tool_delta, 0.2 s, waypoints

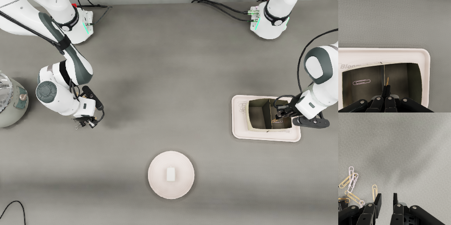R -396 980 317, 6 100 4, 66 -1 -75, 24. L 415 901 298, -26 96 -3, -96 -26 4, 2. Camera 1035, -4 94 34, 100 4 0

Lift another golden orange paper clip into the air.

R475476500501494496499 L475476486504495499498
